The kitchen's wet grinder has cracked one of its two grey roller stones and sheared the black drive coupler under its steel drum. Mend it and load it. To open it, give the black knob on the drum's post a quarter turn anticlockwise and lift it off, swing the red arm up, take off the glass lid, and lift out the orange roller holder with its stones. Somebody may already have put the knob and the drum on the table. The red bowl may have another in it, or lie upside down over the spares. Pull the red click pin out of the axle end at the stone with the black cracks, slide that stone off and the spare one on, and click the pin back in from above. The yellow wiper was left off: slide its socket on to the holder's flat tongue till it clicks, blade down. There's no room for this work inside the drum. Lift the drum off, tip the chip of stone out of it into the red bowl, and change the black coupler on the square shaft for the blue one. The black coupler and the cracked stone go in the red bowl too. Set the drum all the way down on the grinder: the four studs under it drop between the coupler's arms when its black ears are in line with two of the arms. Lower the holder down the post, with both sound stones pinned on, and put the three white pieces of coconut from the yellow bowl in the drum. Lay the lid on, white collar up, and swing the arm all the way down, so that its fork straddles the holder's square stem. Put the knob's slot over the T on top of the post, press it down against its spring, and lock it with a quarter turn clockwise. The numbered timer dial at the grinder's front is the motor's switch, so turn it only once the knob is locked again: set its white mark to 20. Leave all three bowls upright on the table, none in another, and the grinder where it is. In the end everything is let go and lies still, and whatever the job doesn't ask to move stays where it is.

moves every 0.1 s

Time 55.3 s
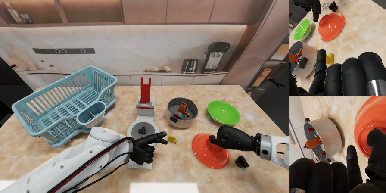C546 R585629308510594532585509449038e620547208 L520610294595485528514599506063e410582232

R508501501495507506500 L527516503497500511500
R509501501495508507500 L534516501497501511500e534503526
R506501501497505505500 L521511502498500508500e518494525
R506502500496505504500 L521512503499501508500
R507501501495506506500 L527516504498501511500
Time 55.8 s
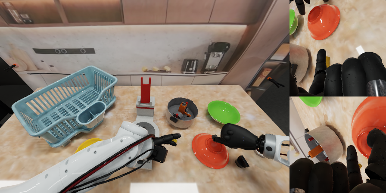C546 R588630308503597523578512439038e620548208 L534617295596503528497600502063e425583242

R509501502495507507500 L533517501496501512500
R507500502497505505500 L520512502498500508500e522489523
R506499502497505505500 L520513503498500508500e520484525
R507500501495507506500 L524518505498500512500
R509501501495508507500 L532518503497500511500
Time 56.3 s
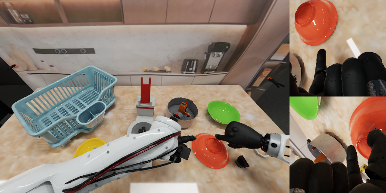C546 R592631308494599515569515429038e619549208 L549623296594521527479598497063e443579252

R506500502497505505500 L519514503498500508500e528485516
R506501501496505504500 L513520503499500506500e519485515
R507500501495507506500 L514529505500500505500
R510500502495508507500 L518533502499500505500
R507501502497505505500 L509523503499499504500
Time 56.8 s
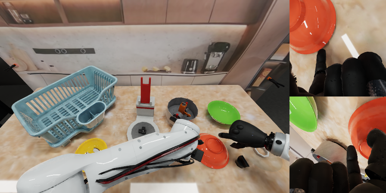C546 R595632308486599508560515421038e619550208 L558634296592529525471596495063e456574256

R508501502496507506500 L501509502
R511501502493510510500 L498503503e498491509
R515502502491512511500 L499501502e498490510
R515502502491512511500 L496502504
R515501502492512510500 L497502502
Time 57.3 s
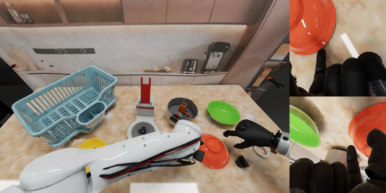C546 R601633308469595498541511409038e617554209 L559636297592531526470595494063e458571258

R515502503492512510500 L498502501
R514503502492512511500 L498501501
R514504502492512511500 Le498492507
R512512502492512510500 Le499491508
R509519503492512510500
